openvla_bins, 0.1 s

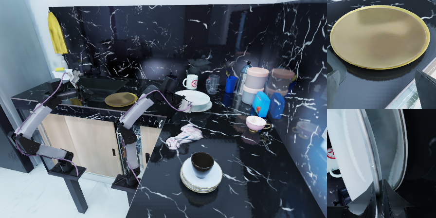R 113 -34 1014, 73 22 65, -36 93 8, 6. L -453 -94 1086, 85 -28 45, 53 42 -74, 82. Camera 549, 0 -87 -49

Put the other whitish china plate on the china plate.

130 133 130 122 126 133 0 127 127 127 128 128 128 241
